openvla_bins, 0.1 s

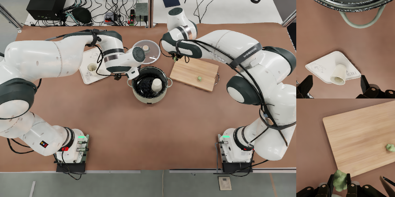R 190 -279 1028, 17 39 90, 80 48 -36, 28. L -204 -186 961, -47 3 88, -20 97 -14, 89. Camera 1037, -1 -35 -94

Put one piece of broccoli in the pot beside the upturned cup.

118 133 125 127 128 122 1 108 124 133 131 121 144 255
